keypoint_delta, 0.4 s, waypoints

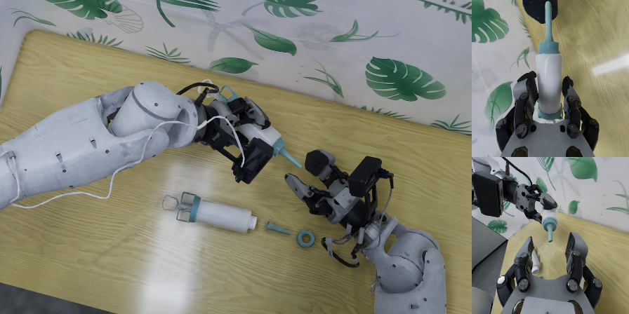R 112 1046 176, -74 1 68, 59 50 63, 66. L 28 1046 249, 67 73 13, -53 59 -61, 46. Camera 1170, 0 98 18, 100 0 0

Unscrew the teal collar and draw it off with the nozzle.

R488501518499498494488494493 L500501499508491510492508491
